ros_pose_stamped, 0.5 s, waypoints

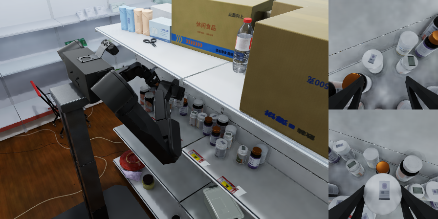R 449 -30 177, 71 31 -64, 39 -92 -1, 52. L 473 187 140, 68 -33 -66, -44 -90 0, 67. Camera -298 -921 870, 49 67 -56, 81 -59 0
right_pose: {position: {x: 0.4489, y: -0.0301, z: 0.1766}, orientation: {x: -0.887, y: -0.178, z: -0.417, w: 0.089}}
right_gripper: {position: 0.0523}
left_pose: {position: {x: 0.4730, y: 0.1867, z: 0.1403}, orientation: {x: 0.887, y: -0.205, z: 0.403, w: 0.093}}
left_gripper: {position: 0.0666}

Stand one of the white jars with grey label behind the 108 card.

right_pose: {position: {x: 0.4354, y: -0.0766, z: 0.1109}, orientation: {x: -0.897, y: -0.189, z: -0.390, w: 0.086}}
right_gripper: {position: 0.0122}
left_pose: {position: {x: 0.5063, y: 0.1216, z: 0.1198}, orientation: {x: 0.901, y: -0.205, z: 0.372, w: 0.086}}
left_gripper: {position: 0.0665}
